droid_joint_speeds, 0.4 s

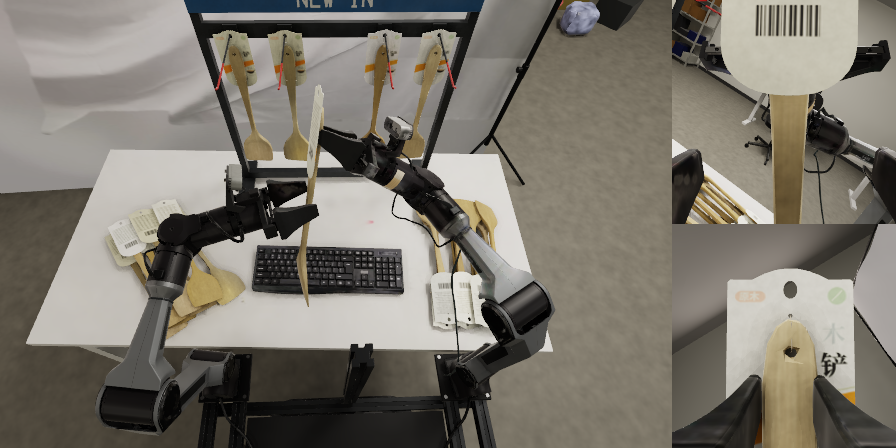R joints 21 94 -89 -51 -58 103, 285 43 576, 12 84 53, 85 19 -50, 27. L joints -6 62 -63 -91 67 55, 223 78 484, 31 -95 6, -83 -24 50, 99. Camera -146 24 1016, 51 0 -86, 0 -100 0

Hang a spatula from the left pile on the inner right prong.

[-0.08, -0.14, 0.30, 0.10, 0.16, -0.41, 1.00, 0.33, -0.02, 0.05, 0.23, -0.01, -0.15, 0.00]
